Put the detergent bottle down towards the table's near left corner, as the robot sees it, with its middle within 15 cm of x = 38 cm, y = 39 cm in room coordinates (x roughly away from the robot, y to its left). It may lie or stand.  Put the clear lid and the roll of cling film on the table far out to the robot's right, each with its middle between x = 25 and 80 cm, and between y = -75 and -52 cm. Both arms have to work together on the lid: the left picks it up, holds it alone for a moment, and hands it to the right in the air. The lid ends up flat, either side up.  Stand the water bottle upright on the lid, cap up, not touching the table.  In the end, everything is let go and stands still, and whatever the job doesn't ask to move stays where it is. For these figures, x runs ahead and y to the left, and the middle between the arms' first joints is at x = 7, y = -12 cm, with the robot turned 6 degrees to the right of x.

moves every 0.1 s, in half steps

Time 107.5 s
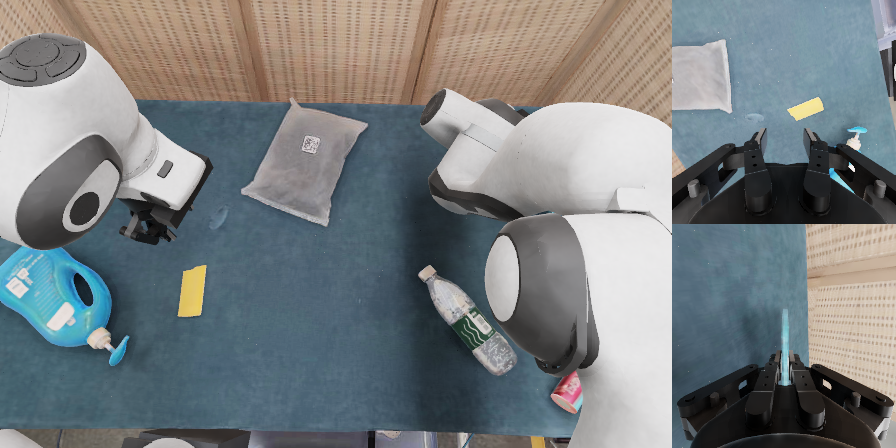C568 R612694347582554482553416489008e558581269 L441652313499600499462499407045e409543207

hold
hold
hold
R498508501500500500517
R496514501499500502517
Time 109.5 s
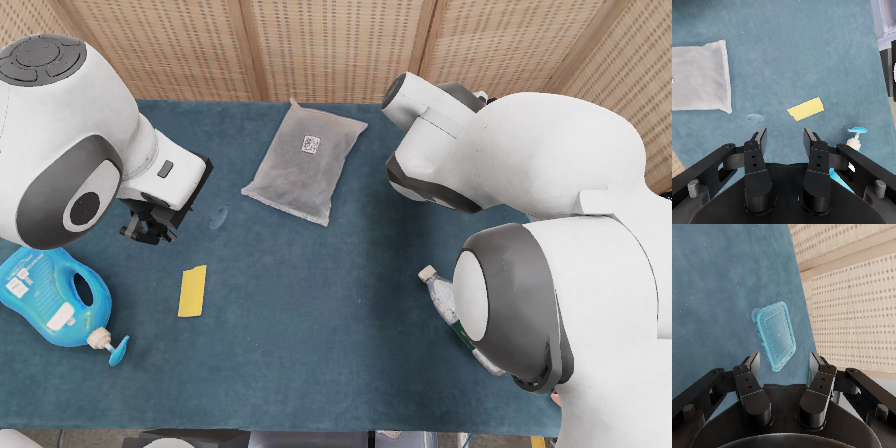C568 R593687347581555479547418466069e551577267 L441652313499600499462499407045e409543207

R438408340547558503522
R436414338547560503510
R438420340547560503500
R442432348547562503500
R446442355547564503500
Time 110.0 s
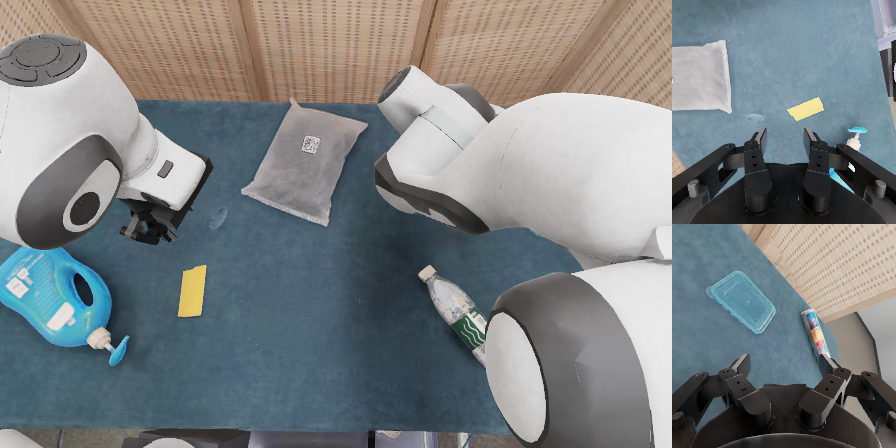C568 R582676327571563469525436427085e550561253 L441652313499600499462499407045e409543207

R449456367546566505500
R449468375544566506500
R451484388543566510500
R453494397542566512500
R455504404542568512500
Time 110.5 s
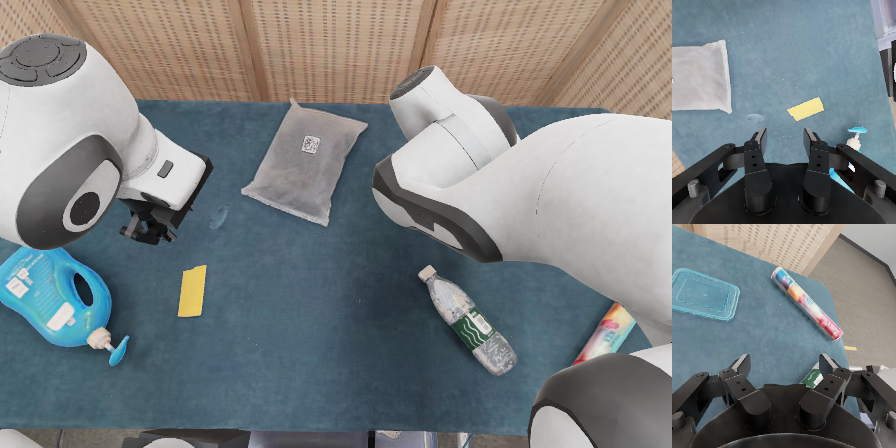C568 R573673312556574462490461409085e551552242 L441652313499600499462499407045e409543207

R460508407542568512500
R462508410542570514500
R460508409544570515500
R460506409544570515500
R460506409544570513500
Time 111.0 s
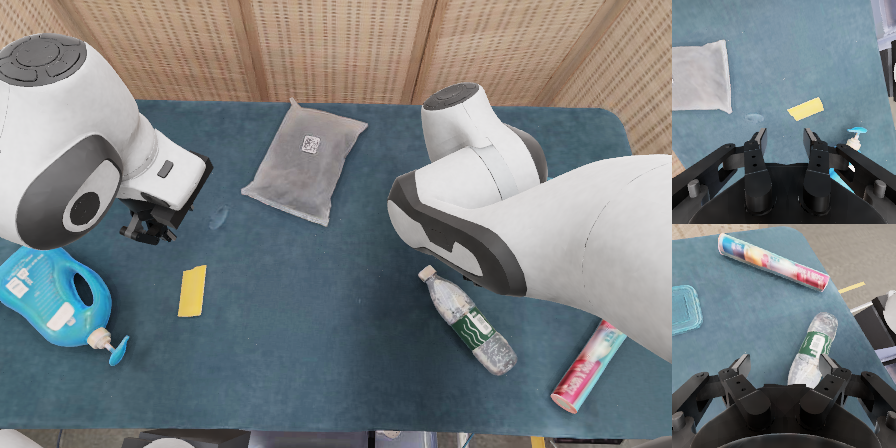C568 R567678303536586464452484414085e553547232 L441652313499600499462499407045e409543207

R460504409542566512500
R461504412540564512500
R466500417534554512500
R472498425530546511500
R478494438522534510500
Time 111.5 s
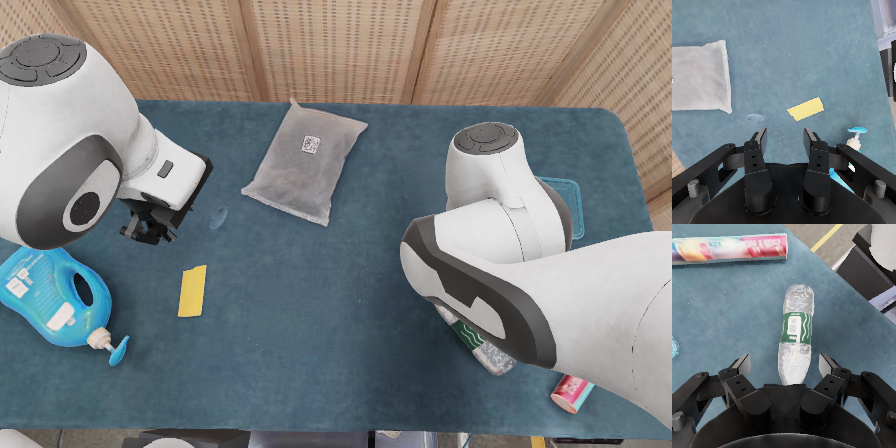C568 R561680294522594474425499434085e554543220 L441652313499600499462499407045e409543207

R484492447516526509500
R489490457510516507500
R494490465507510506500
R494492469505506506500
R496492472502504507500
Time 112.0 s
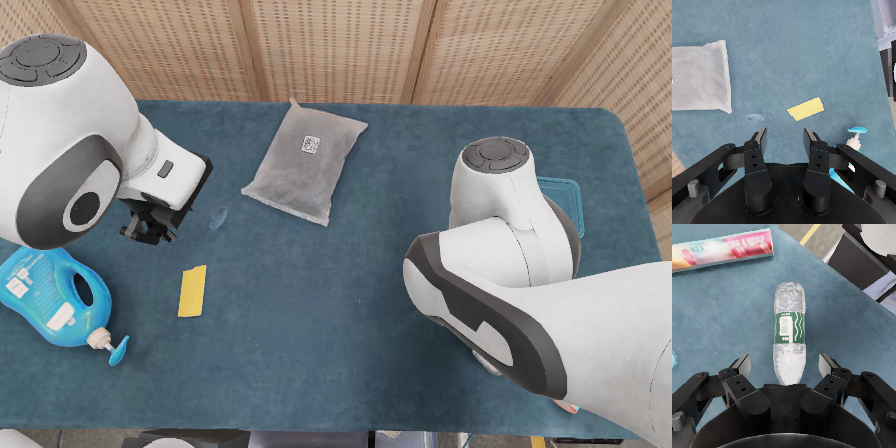C568 R560680292520595477420502439085e554542216 L441652313499600499462499407045e409543207

R496492472502504507500
R496492472502504507500
R496492472502504507500
R496492472502502507500
R496492472503502505500
R496492472503502505500
R496492472503502505500
R496492470503502505500
R496492470503502505500
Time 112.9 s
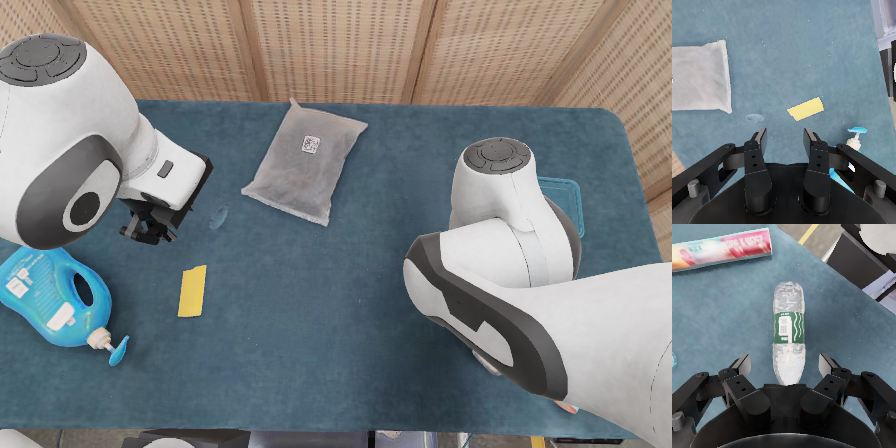C568 R560680291519595477420502440085e554542216 L441652313499600499462499407045e409543207

R498492472503502505500
R496490476503502505500
R497490480
R497492480
R497492480
R497492480
R497492480
R495492480
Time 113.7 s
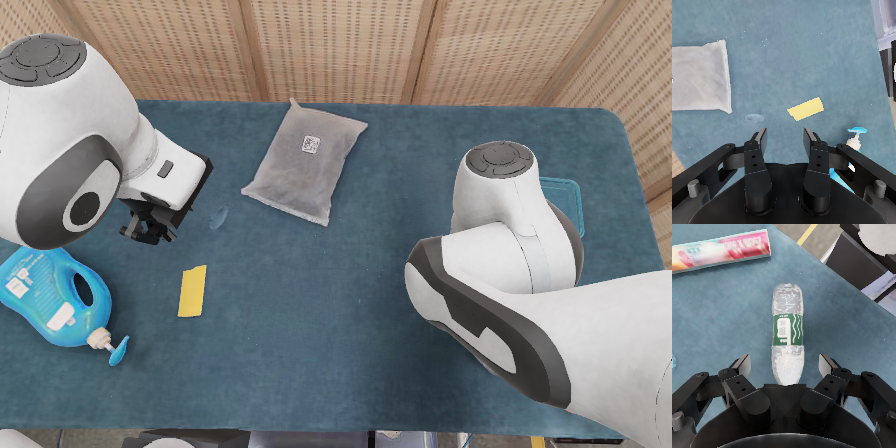C568 R560680290519596478420502440085e554541215 L441652313499600499462499407045e409543207

R495492480
R497492482
R498494485
R498494487
R499496489
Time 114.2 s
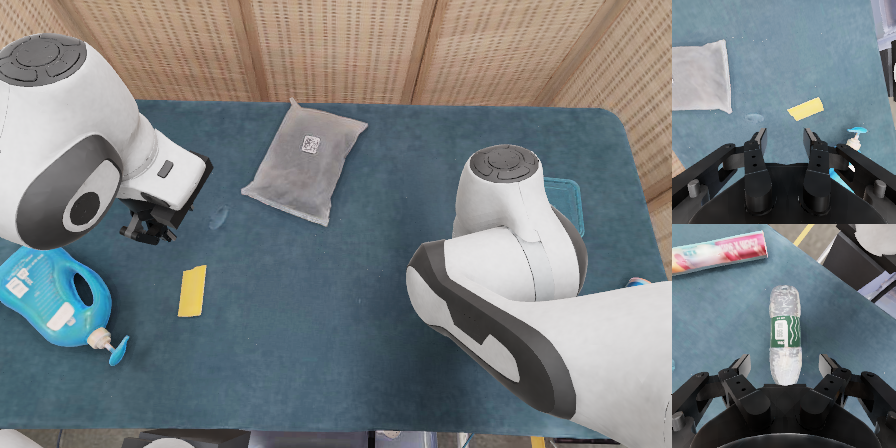C568 R560680289518596478419501441085e555541213 L441652313499600499462499407045e409543207

R498496491
R498498493
R498498493
R498498493
R498498493
R498498493
R497498495
R497498495
R499496496
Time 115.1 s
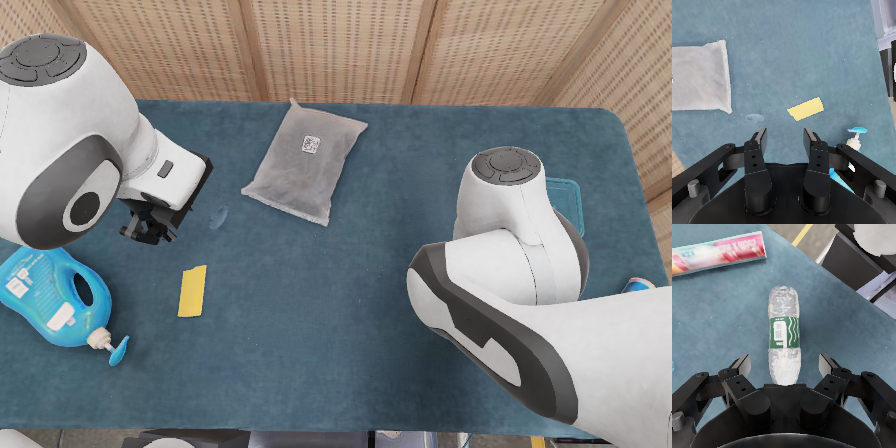C568 R560680288517596478419501442085e555541212 L441652313499600499462499407045e409543207

R499498498
hold
hold
hold
R501510496
R504522495
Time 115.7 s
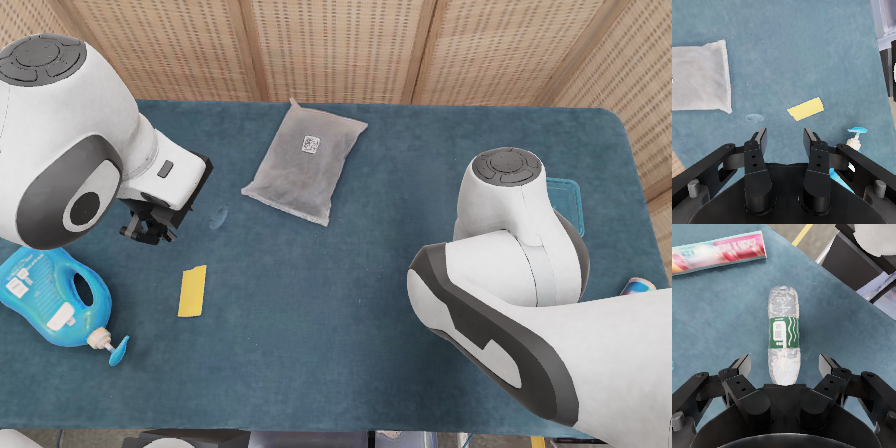C568 R560680288517596478419501441085e555541212 L441652313499600499462499407045e409543207

R507550492
R510574488
R515596485
R519612485
R522610488493498496500
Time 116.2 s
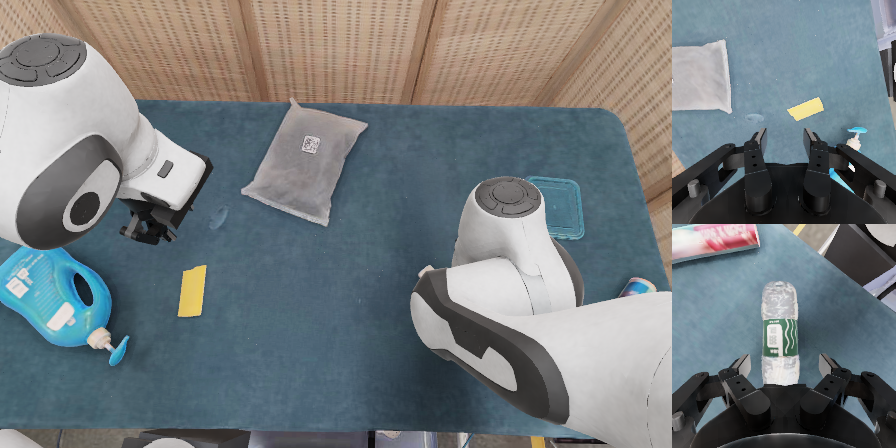C568 R560690285514597481419500441085e555542217 L441652313499600499462499407045e409543207

R524602490493498496500
R520588495493500494500
R520576497495500494500
R516562501498500493500
R516552503498500493500
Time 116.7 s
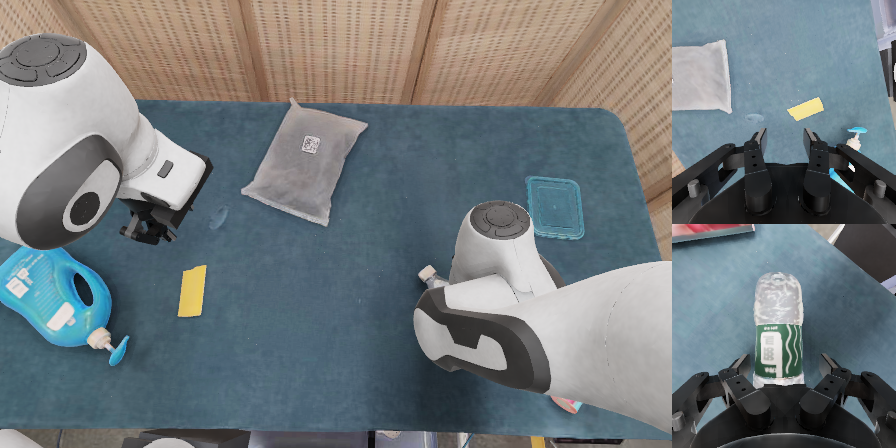C568 R562701282514597479420499440085e556545228 L441652313499600499462499407045e409543207

R513540504498502493500
R513530506498502493500
R510524507498502493500
R512522508498500493500
R510522507498500493500
R510522507498500493500
R510522507498502493500
R510522507498502493500
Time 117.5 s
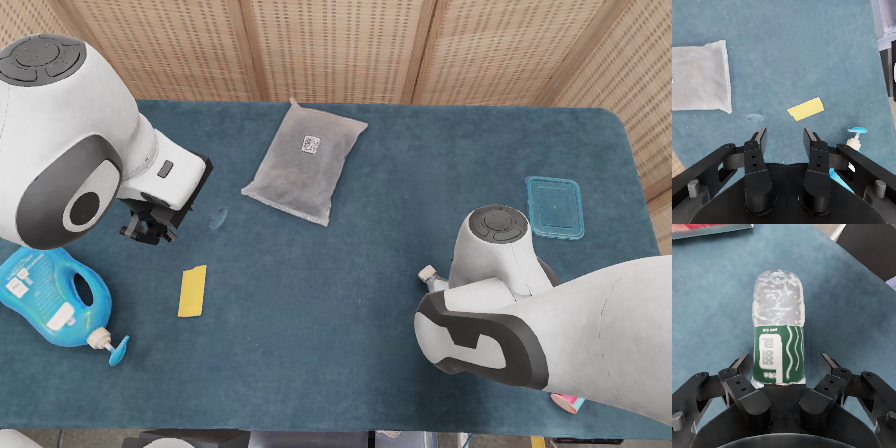C568 R562703282514597479420499440085e556546230 L441652313499600499462499407045e409543207

R510522507498500493460
R510522507497500495460
R510522507497500495460
R510522507497500495460
R509522505497500495460
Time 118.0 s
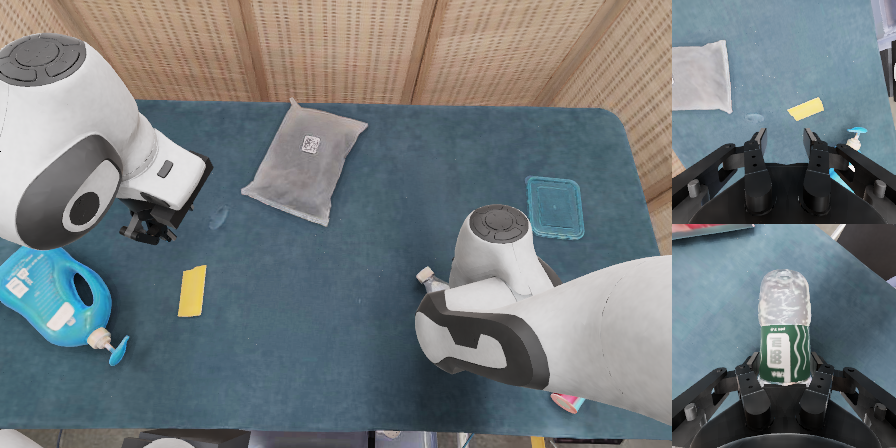C568 R563703282514597479420499441059e556546230 L441652313499600499462499407045e409543207

R509522505497500495460
R509522505497500495460
R509522505497500495490
R509522505497500495490
R509522505497500495490
R509522505
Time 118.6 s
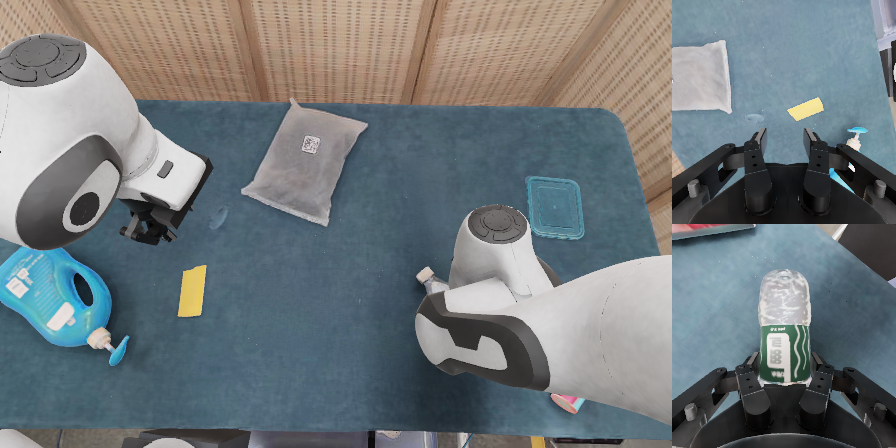C568 R563703282515597480420500440059e556546229 L441652312499600499462499407045e409543207

R507522504
R507522504
R507522504
R507522504
R507522504
R507522504
R507522504
R507522504
R507512504
R507502504
R510474507
R513446512500502500490
R525412528510502509490
R537382546521502521490
R553360567534500535490
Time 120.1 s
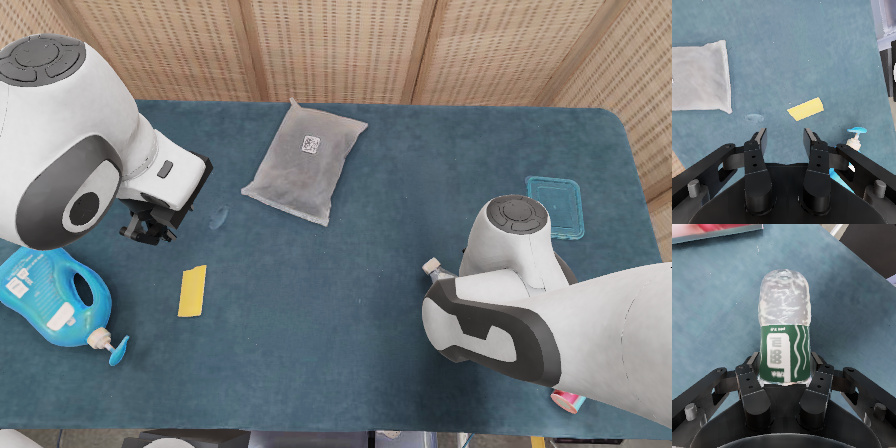C568 R565699285512598481419499441059e557545227 L441652312500600499462499407045e409543207

R568350580544498544490
R573352586551496548490
R570360589554496551490
R565370594556496552490
R559376600558498552490
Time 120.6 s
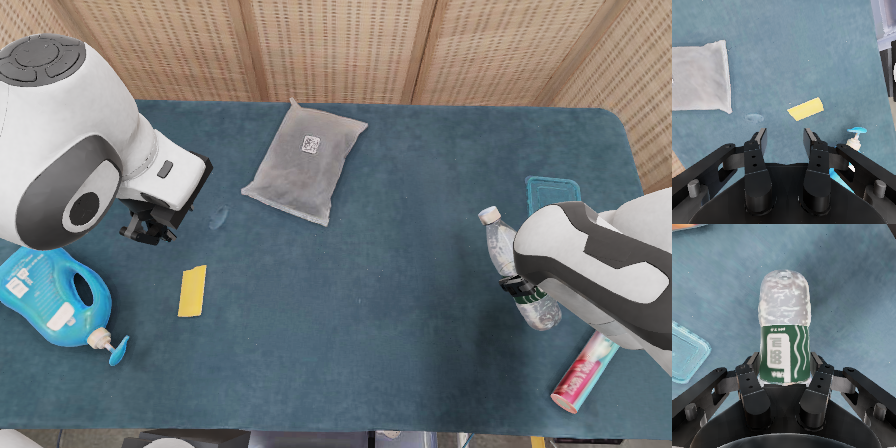C568 R582676301480597513420492441059e561541210 L441652312500600499462499407045e409543207

R556388608559500548490
R554394616561504547490
R556412622565510542490
R563430627564514537490
R570458626564520529490
